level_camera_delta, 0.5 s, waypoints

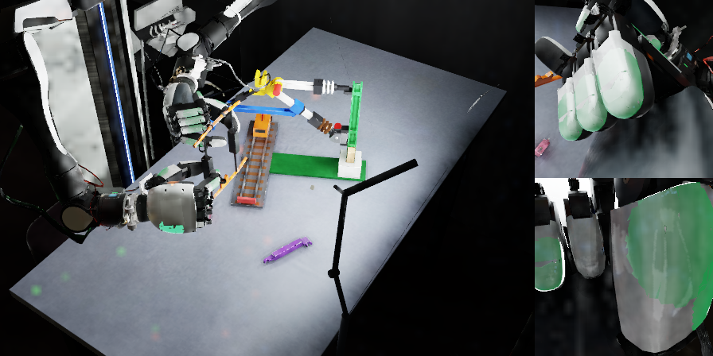R -115 817 856, 50 -30 81, -85 2 53, 16, tips 34 92 71, 35 51 76, 22 75 8, 38 73 -4, 53 71 -16. L -80 802 943, 76 49 -44, -52 5 -85, 27, tips 27 -100 79, 26 -46 81, 19 -74 16, 36 -73 4, 52 -73 -7. Camera 1044, 0 70 71, 100 0 0

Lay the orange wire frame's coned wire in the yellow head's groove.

R500500499500500500489t500500500i500500500 L477458531500525484507t500500500i500500500
